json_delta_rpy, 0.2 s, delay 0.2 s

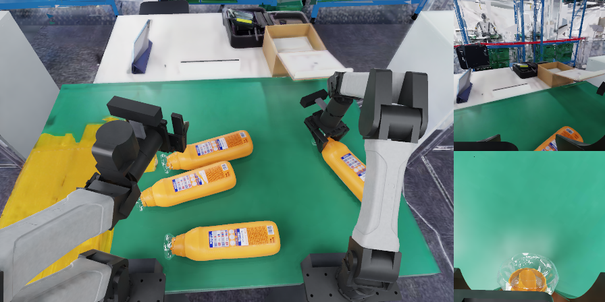R 426 -333 25, 6 5 -100, 45 -89 -1, 53. L 335 140 260, 94 -33 -6, -33 -94 0, 74. Camera -92 30 736, 58 -3 -81, -3 -100 1

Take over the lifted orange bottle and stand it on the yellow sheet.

{"right": {"position": {"x": 6.6, "y": 3.9, "z": 26.4}, "rotation": {"roll": 0.4, "pitch": -1.3, "yaw": -0.4}, "grip": 0.18}, "left": {"position": {"x": 0.3, "y": 0.0, "z": 0.6}, "rotation": {"roll": -0.1, "pitch": 0.1, "yaw": -0.1}}}
